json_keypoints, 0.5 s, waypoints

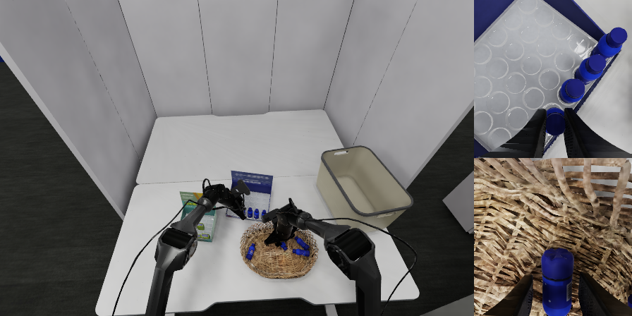R 337 -133 42, 0 1 -100, 44 -90 0, 37. L 485 17 82, 22 -45 -87, -91 -43 -1, 15. Camera -90 43 994, 70 -1 -72, -5 -100 -3
{"right": {"points": [336.0, -133.3, 162.2, 324.0, -106.8, 42.3, 349.0, -158.4, 42.1]}, "left": {"points": [459.4, 70.8, 185.7, 469.3, 9.6, 81.4, 501.4, 24.7, 81.7]}}

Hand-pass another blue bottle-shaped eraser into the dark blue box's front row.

{"right": {"points": [336.4, -132.9, 156.3, 324.4, -105.6, 36.4, 350.2, -158.5, 36.3]}, "left": {"points": [460.5, 70.1, 173.3, 477.6, 11.6, 69.4, 495.7, 20.1, 69.5]}}
